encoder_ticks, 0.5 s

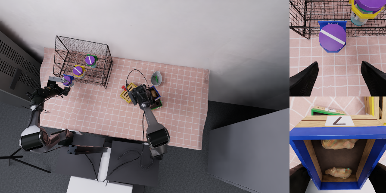R joints 27 95 -72 -19 66 -94, 321 -195 161, 24 -23 -94, 77 63 4, 84. L joints 24 74 -45 -26 42 43, 294 361 165, 49 -3 -87, -6 -100 0, 75. Camera -6 -209 1212, 29 4 -96, 14 -99 1
2352,3124,1232,1835,2801,976,84,2320,2888,1530,1750,2521,2532,75

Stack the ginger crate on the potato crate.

2520,3136,1227,1797,2803,1015,43,2320,2888,1531,1750,2521,2533,76
